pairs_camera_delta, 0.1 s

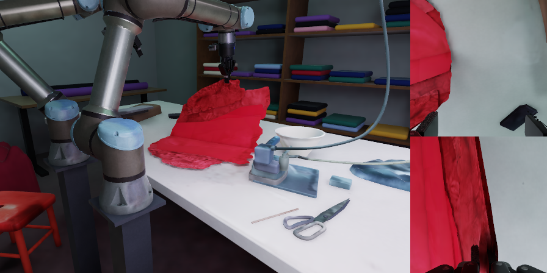R 108 -272 1278, 6 89 44, 52 -41 75, 10. L -333 -388 1276, 31 74 59, -73 -21 65, 88. Camera 411, 0 -96 -29

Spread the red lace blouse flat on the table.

R: position x=+5 y=+8 z=+12 rotation rx=-0.1 ry=+0.1 rz=+0.0 grip=-9
